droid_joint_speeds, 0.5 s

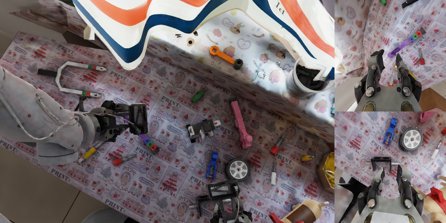R joints 20 -81 -71 -130 56 35 -39, 250 -90 63, 39 30 -87, 62 -78 1, 34. L joints -34 -51 85 -128 12 35 4, 326 241 111, 51 -24 -83, -80 -48 -35, 30. Camera 202 52 1030, 20 11 -97, 46 -89 0

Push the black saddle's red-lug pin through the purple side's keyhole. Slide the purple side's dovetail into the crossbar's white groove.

[0.03, -0.02, 0.00, -0.02, 0.07, -0.03, 0.17, 0.77, -0.06, -0.13, -0.03, 0.01, 0.01, -0.10, -0.17, 0.75]
